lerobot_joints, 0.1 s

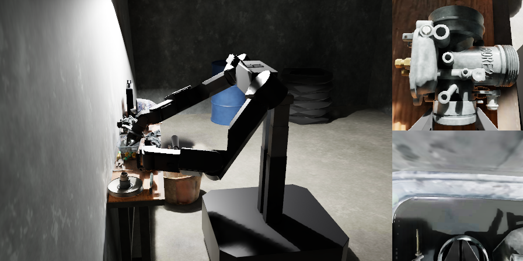R joints -52 34 68 -79 -66 -42 52, 684 -233 22, 49 -1 -87, -2 -100 0, 2. L joints 43 -20 -39 62 40 -68 -47, 591 53 29, 1 -70 -71, -100 -1 0, 32. Torso joints 200. Base. Camera 621 1688 796, -14 -93 -34, -99 15 0
{"right_j1.pos": -51.7, "right_j2.pos": 33.7, "right_j3.pos": 67.8, "right_j4.pos": -79.2, "right_j5.pos": -65.8, "right_j6.pos": -41.8, "right_j7.pos": 51.5, "right_grip.pos": 2, "left_j1.pos": 43.3, "left_j2.pos": -19.9, "left_j3.pos": -39.1, "left_j4.pos": 61.6, "left_j5.pos": 39.7, "left_j6.pos": -68.2, "left_j7.pos": -46.5, "left_grip.pos": 32, "t1.pos": 200.0, "forward.pos": 0.0, "left.pos": 0.0, "turn_left.pos": 0.0}

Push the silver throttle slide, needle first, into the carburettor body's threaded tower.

{"right_j1.pos": -51.5, "right_j2.pos": 33.5, "right_j3.pos": 67.0, "right_j4.pos": -79.2, "right_j5.pos": -64.5, "right_j6.pos": -41.7, "right_j7.pos": 52.3, "right_grip.pos": 17, "left_j1.pos": 43.3, "left_j2.pos": -19.9, "left_j3.pos": -39.1, "left_j4.pos": 61.6, "left_j5.pos": 39.7, "left_j6.pos": -68.2, "left_j7.pos": -46.5, "left_grip.pos": 0, "t1.pos": 200.0, "forward.pos": 0.0, "left.pos": 0.1, "turn_left.pos": 0.0}
